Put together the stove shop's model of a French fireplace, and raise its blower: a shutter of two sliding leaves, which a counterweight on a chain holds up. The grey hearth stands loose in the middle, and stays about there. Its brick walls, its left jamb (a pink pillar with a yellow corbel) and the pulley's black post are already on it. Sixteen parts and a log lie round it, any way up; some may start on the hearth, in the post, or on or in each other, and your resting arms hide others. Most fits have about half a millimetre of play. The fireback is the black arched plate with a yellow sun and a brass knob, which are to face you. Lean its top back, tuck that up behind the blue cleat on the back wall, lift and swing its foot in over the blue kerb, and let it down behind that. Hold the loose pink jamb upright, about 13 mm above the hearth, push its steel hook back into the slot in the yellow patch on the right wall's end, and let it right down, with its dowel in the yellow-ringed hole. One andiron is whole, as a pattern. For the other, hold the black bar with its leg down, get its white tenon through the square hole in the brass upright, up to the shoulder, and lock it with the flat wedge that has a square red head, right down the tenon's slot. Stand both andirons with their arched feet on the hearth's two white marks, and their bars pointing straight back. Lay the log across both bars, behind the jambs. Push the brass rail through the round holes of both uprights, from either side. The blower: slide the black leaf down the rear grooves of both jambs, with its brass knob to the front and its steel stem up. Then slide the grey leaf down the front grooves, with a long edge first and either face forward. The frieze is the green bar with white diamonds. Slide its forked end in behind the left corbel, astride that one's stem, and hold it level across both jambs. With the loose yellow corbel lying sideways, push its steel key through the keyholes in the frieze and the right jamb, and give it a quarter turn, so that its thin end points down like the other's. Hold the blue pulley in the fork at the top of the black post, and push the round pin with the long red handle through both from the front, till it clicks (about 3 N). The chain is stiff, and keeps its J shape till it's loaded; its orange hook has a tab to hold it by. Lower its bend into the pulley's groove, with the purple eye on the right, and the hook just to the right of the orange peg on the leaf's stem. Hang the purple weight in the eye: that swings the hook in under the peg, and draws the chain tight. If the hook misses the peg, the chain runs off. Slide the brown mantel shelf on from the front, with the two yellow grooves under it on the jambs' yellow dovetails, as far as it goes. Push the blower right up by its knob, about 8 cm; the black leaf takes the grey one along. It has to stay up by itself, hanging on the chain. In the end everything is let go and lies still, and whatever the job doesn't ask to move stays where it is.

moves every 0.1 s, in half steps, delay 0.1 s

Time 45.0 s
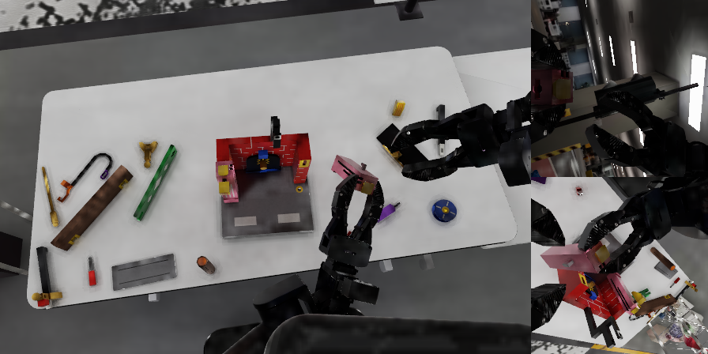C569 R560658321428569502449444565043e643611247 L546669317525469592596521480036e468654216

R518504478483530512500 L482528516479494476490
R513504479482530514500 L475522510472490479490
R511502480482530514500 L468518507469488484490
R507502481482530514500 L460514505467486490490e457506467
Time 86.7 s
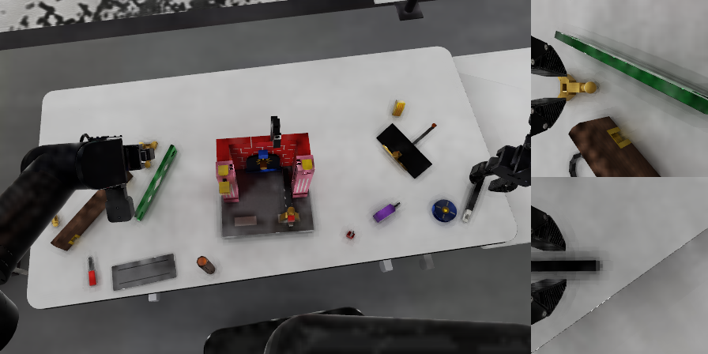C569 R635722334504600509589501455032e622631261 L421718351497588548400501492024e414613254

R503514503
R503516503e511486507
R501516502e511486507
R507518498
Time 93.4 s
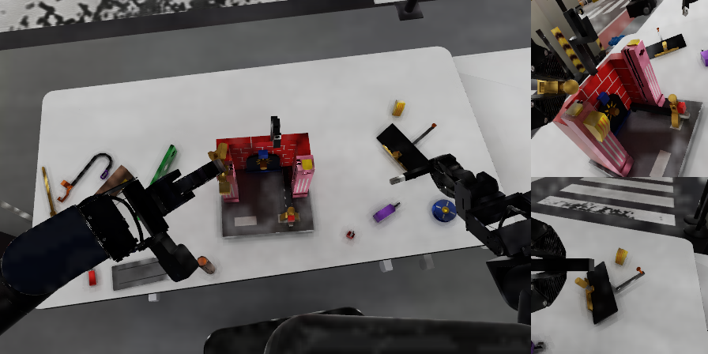C569 R590687332483563576527577442014e589646201 L478670322553558562434574487014e394605219

R457484490516510510490 L565470470503498478490
R457484490516508510490 L568474473503498478490
R459480492520510513490e506478465 L572476476505498479490
R461482491518510512490e510478467 L571478478505498481490
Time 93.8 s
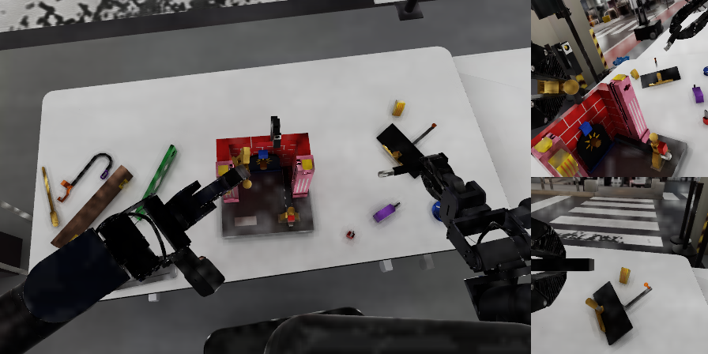C569 R583682332486551585515586451014e589642193 L491664317559548565446583488014e395608217

R455486489516506512490 L573482480503498480490
R456482494520506513490 L574484483503498478490
R462482495519508515490e504488484 L574486485503498480490
R461486493517506514490e511490488 L573492487503498480490e540560497
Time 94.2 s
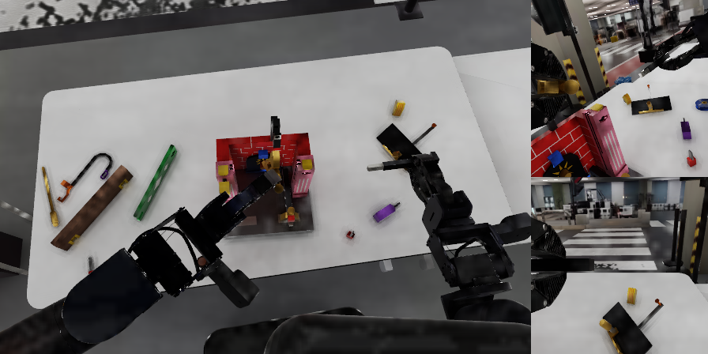C569 R576678331488536592503593464014e588639187 L505661314564537568458590489014e400617218

R457484492519502515490 L574494491505498481490e546564497
R459486492519500517490 L567498494502498482490
R465490494516496518490e526496504 L558500500501498488490
R466490496515492516490e549498512 L551504502502498492490
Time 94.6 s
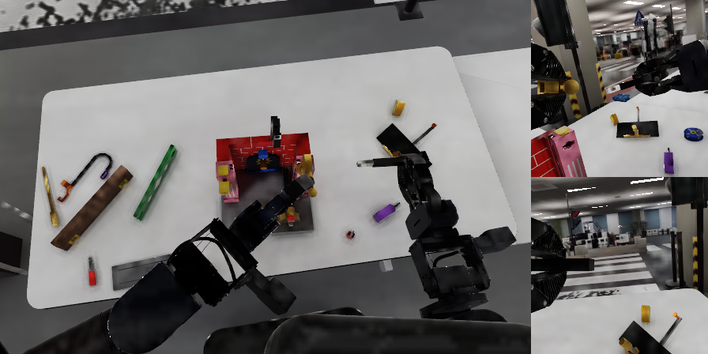C569 R569674330487521597491597478014e588637186 L520660312567527569470595491014e408628218

R470494497512492511490 L540504504501498494490
R476494496508494510490 L531504501
R478494499508492510490e545498517 L521502505
R482492500508492508490e560496525 L519502507
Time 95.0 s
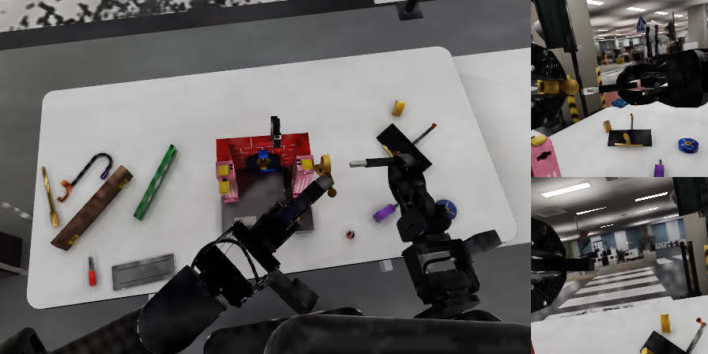C569 R565672329482512598483597485014e594637187 L528661312567525570474596491014e414634220

R482496500505492505490 L517502506502500499490
R482496498505494505490 L515500508
R484496498507494506490e538498522 L513500507
R484496498506494508490e545496525 L513498507
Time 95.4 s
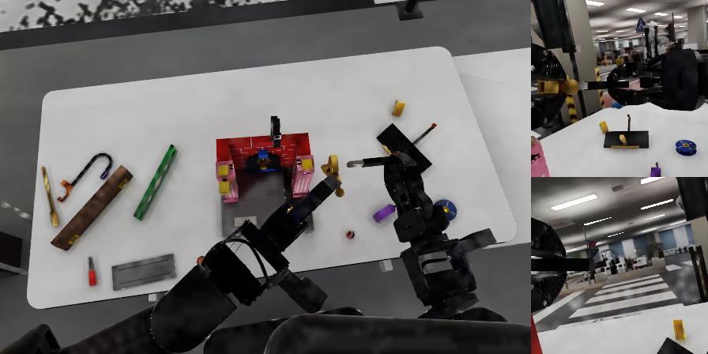C569 R562671329478506597478597489014e602637191 L531662313568524569474596491014e417637221

R484496500505492505490 L513500507
R486498499503494503490 L507498506
R494498501 L501496504
R496498501 L499496506
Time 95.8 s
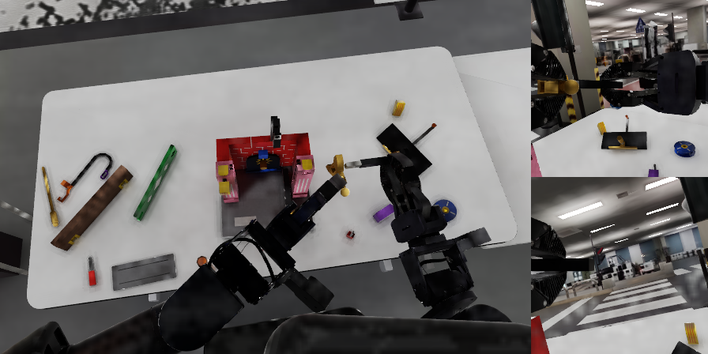C569 R561670329475502597475596491014e607636194 L534663313568524569474596491014e419638222

R496498501 L499494506
R496498501 L499496504
R496498499 L500496502
hold
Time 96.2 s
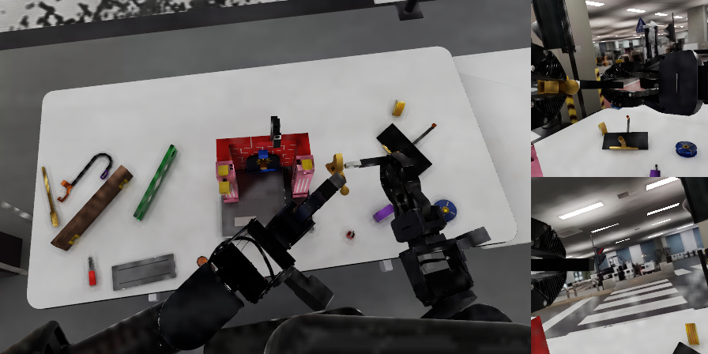C569 R560670329474502597475596491014e607636194 L533663314568524570474596492014e419638223

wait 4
L506498501
L511498505
L508498502
L502504500
L500504498
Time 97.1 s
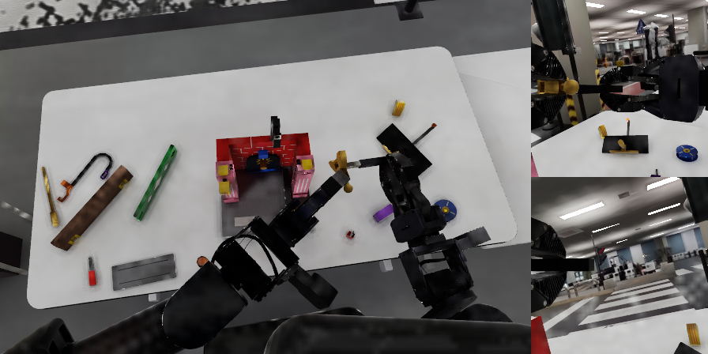C569 R560670329474502597475596491014e608636194 L535662314568524570475596492014e420639223

L500504498
hold
L504504499
L508506502
L512504503
L512504503
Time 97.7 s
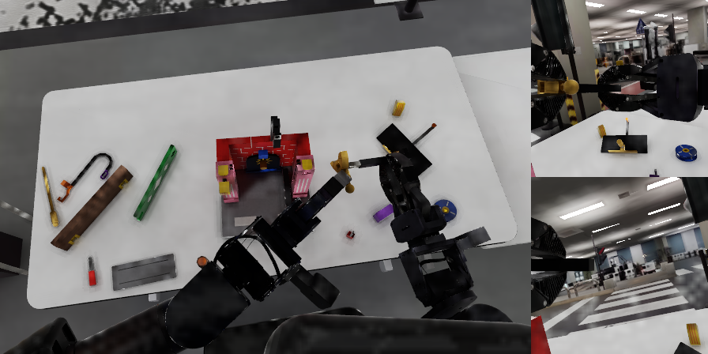C569 R560670329474502597475596491014e608636194 L536662314568524570474596492014e421639224

L512504503
R494500499 L500500500
R490500498 L500500500
R490500498
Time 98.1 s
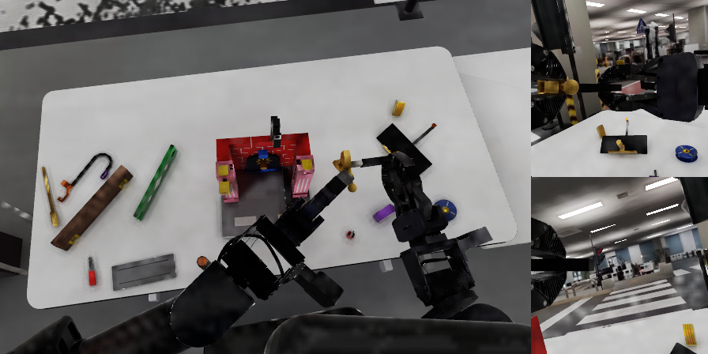C569 R561670329475502597476597491014e608636194 L537663315567524570474596492014e422640224

R492500498
R492498498
R492498498 L506502501
R492498498 L508502502
R490498498 L510502500
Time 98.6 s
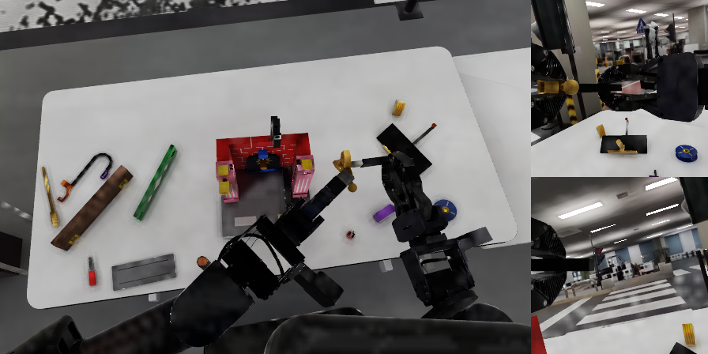C569 R562670329475502597476597492014e608636194 L537663315567524570474596492014e422640224

R488498497 L510504500
R486498497 L513504499
R484498496 L513504499
R483496496 L511504497
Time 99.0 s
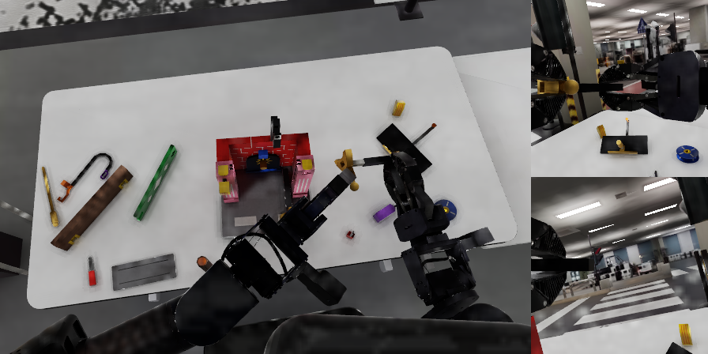C569 R563671329476503597476597492014e608636194 L538663316567524570474596492014e423641225

R481496495 L509502496
R484496496 L505500497
hold
hold
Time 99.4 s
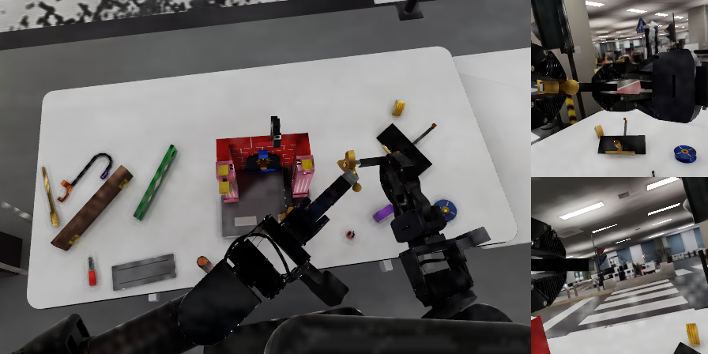C569 R560670329474502597475596491014e608636194 L539664315567524570474596492014e424641225

L506502499
L512502501
L510502502
R496500499 L512502501
R494500499 L500500500
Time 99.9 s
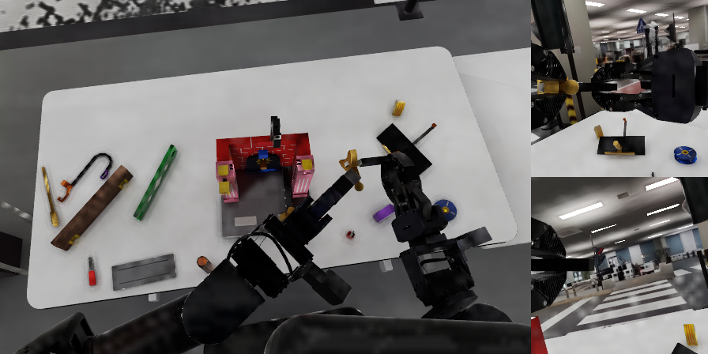C569 R561670329475502597476597492014e608636194 L541664316567524570474596492014e425641226

R490498498 L500500500
R490498498
R492498498
R492498498
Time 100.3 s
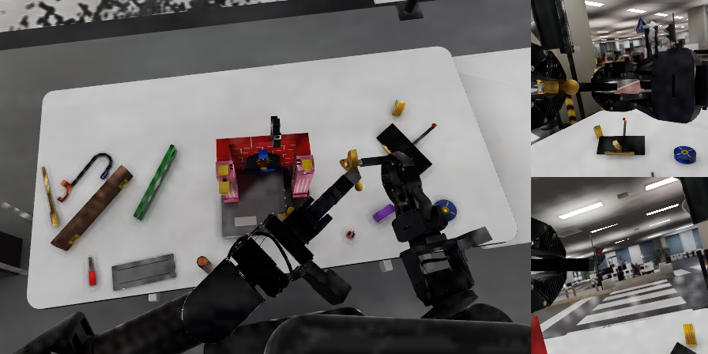C569 R561670329475502597476597491014e608636194 L541664316567524570474596492014e425642226

R492498498 L508502500
R492498498 L514504501
R490498498 L510502500
R486498497 L513504499
R484498496 L516504500
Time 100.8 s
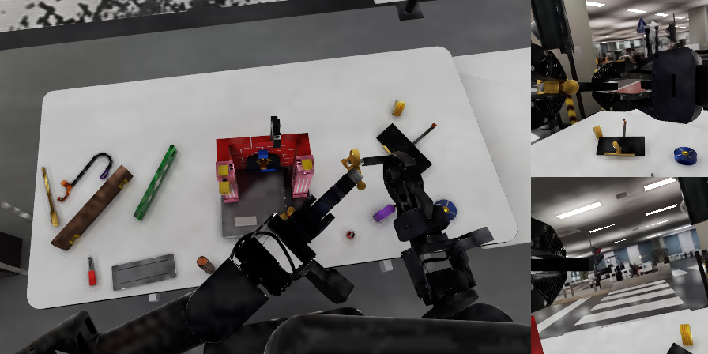C569 R563670329476502597476597492014e608636194 L542664317567524570474596492014e426642226

R483496494 L500500500
R479494493499494504490 L500500500
R479494495499496504490 L500500500
R481494495 L500500498
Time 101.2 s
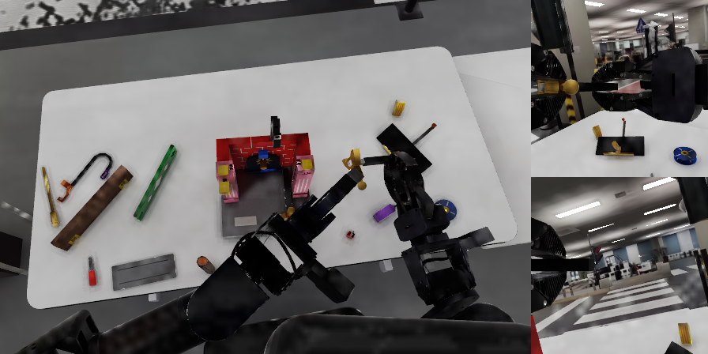C569 R563671330476503597476597491014e608636194 L542665317567524570474596492014e427642227

R481494493 L499500498
R481494493 L497500495
R483496496 L497500495
R483496496 L497500495
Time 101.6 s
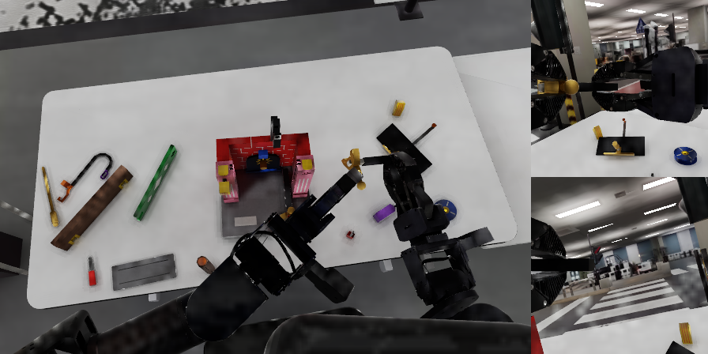C569 R562671329476503597476597491014e607636194 L542664317567524570474596492014e426642226

R484496496 L499500496
R486496497
R488496497
R488496497
R488496497 L505502497
R488496497 L509504498
R488496497 L513506499
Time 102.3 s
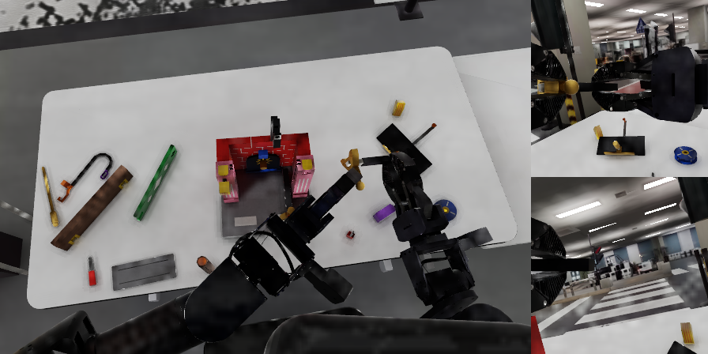C569 R562670329476503597476597491014e607636194 L541664317567524570474596492014e426642226

R485496494 L515506497
R483496494 L500500500
R479496493501494502490 L500500500
R479496495501494502490 L500500500
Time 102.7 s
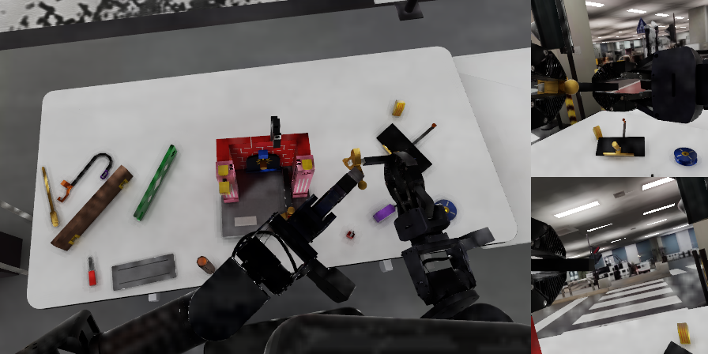C569 R563671330477503597476597491014e607636194 L542664317567524570474596492014e427642227

R481496495501494502490 L499500498
R481496495
R481496493 L497500495
R483496494 L497500495
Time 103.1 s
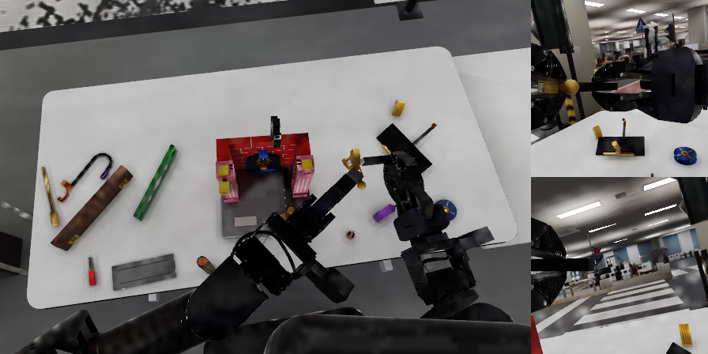C569 R562670330476503597476597492014e608636194 L542664317567524570474596492014e426642226

R485498494 L499500498
R489498495
hold
hold
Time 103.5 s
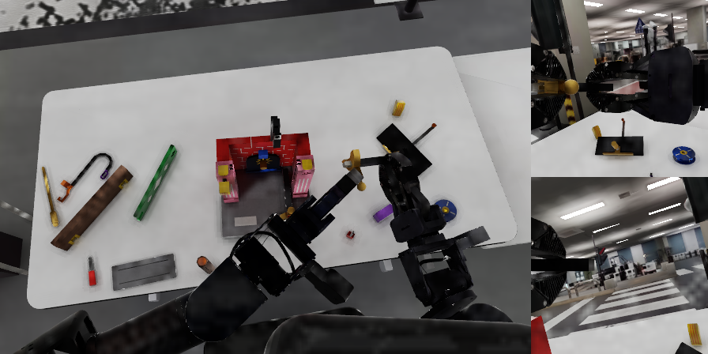C569 R560670329474502597475596491014e608636194 L542664316568524570474596492014e426642226

hold
L498502500500502500490
L500500500498508500490
L502502500500506500490
L503500503
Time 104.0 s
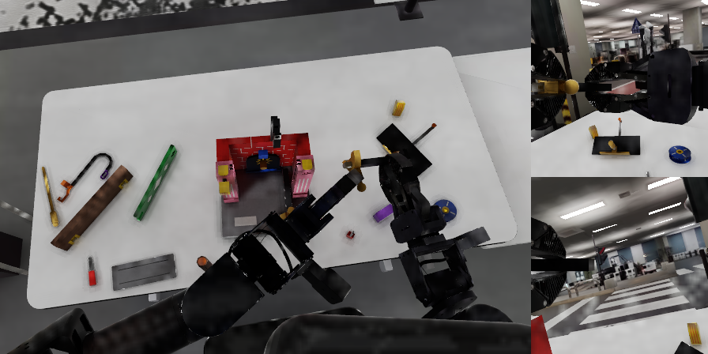C569 R560670329474502596475596491014e608636194 L542664316570524568474596492014e425641227

L506502501
L506502501
L506502501
L506502501
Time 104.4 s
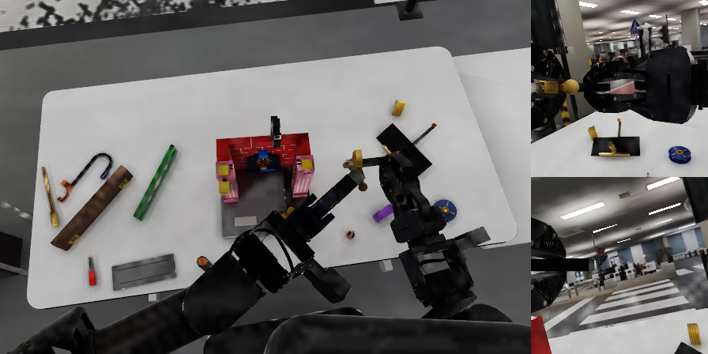C569 R560670329474502597475596491014e608636194 L543665316570524567474596493014e426641227

L504502501
hold
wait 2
L502500500500502500517
L502500500500502500517
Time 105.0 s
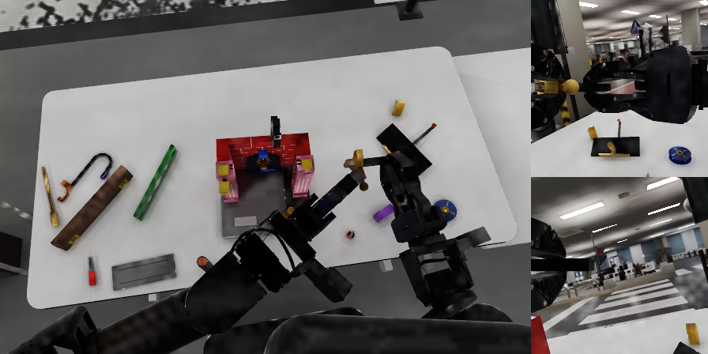C569 R560670329474502597475596491014e608636194 L543665316570524567474596493015e426642228

L500500500500500500514
L500502498498500500506
hold
hold
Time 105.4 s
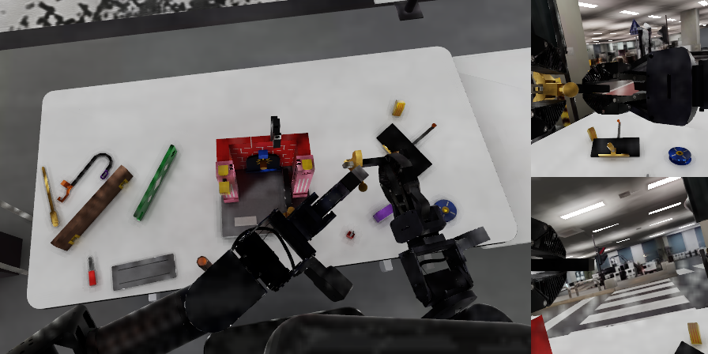C569 R560670329474502596475596491014e608636194 L543665317570524567475596493029e426641228

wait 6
L478494480
L456486461
L464488469
L478488472496500485500
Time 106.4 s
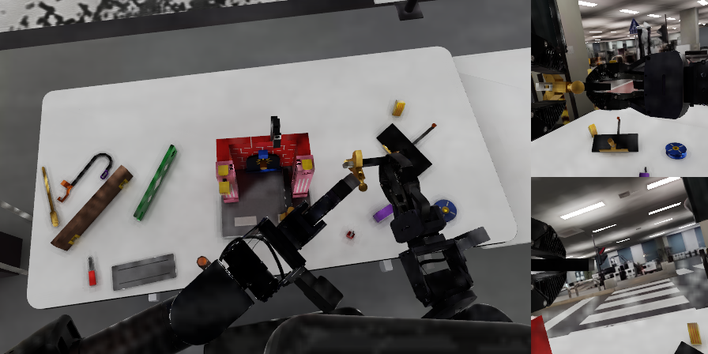C569 R560670329474502596475596491014e608636194 L538663312570524567474596492030e421639224

L479486468493498469500
L483504469487494468500
L494512474483494467500
L496522481483492469500
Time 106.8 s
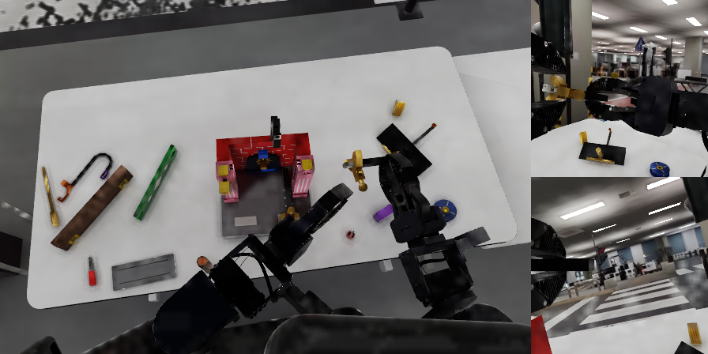C569 R560670329474502596475596491014e608636194 L535661306573514567495599485030e418638217

L498530483480488471500
L504534483478488470500
L504536484478488472500
L503540486477488474500
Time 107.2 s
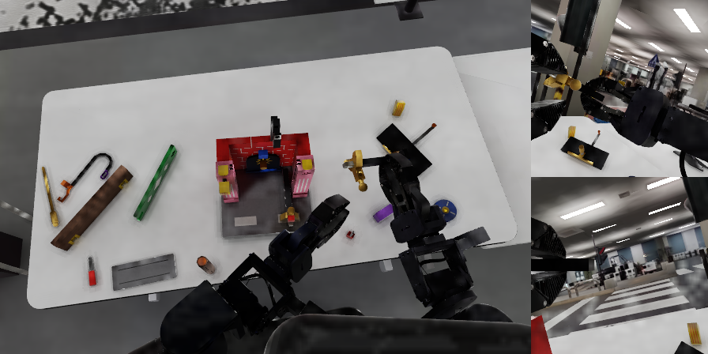C569 R560670329474502596475596491014e608636194 L536666302570507571519594472030e421641211

L506540485477488474500
L505542487478488472500
L505544487478490472500
L503548486476490474500
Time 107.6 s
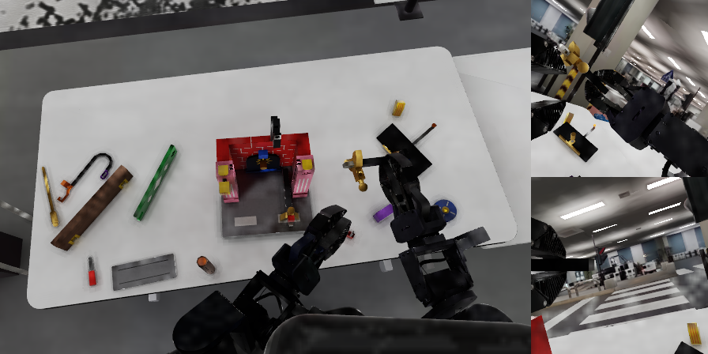C569 R560670329474502596475596491014e608636194 L537674300565505576541582459030e427644206

L503546488475490475500e531514473
L505548489475490475500e535514475
L505550489475490475500
L507554489473490475500
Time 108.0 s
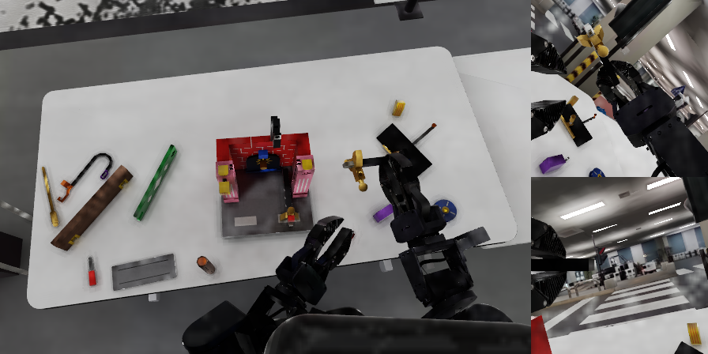C569 R560670329474502596475596491014e608636194 L538683297561507579558564449030e433647202

L509556490473490475500
L510560492473490477500
L512564495472490479500
L514568495472488481500
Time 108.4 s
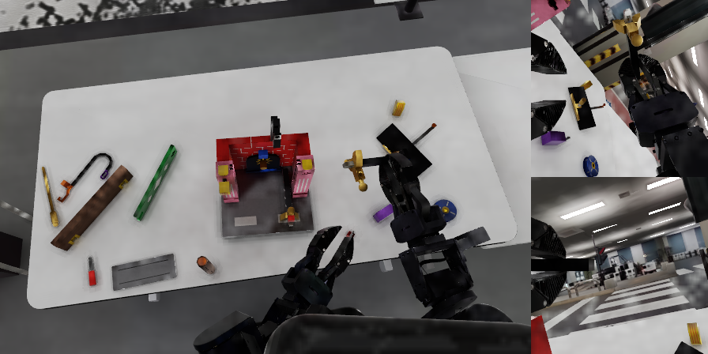C569 R560670329474502596475596491014e608636194 L540694295557512581572540443030e440650200

L515572496469488482500
L517570496471488483500
L516558500477490486500
L513550499481492491500
